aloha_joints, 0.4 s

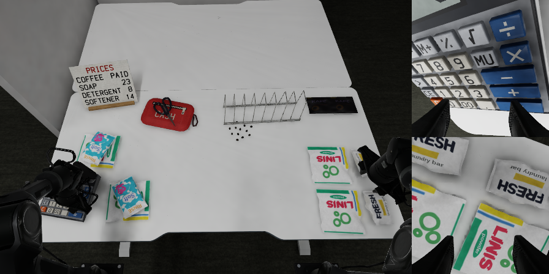R joints -26 89 -57 -11 54 51, 258 -470 144, 7 -21 -98, -94 -33 0, 51. L joints 12 99 -39 38 41 11, 222 447 53, -8 42 -91, -50 -80 -33, 52. Camera 14 -7 861, 48 2 -88, 0 -100 -2
[0.214, 1.723, -0.684, 0.661, 0.722, 0.187, 0.52, -0.445, 1.556, -0.999, -0.199, 0.949, 0.889, 0.52]

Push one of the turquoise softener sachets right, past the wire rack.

[0.122, 1.614, -0.723, 0.467, 0.860, 0.434, 0.52, -0.445, 1.556, -0.999, -0.199, 0.949, 0.889, 0.52]
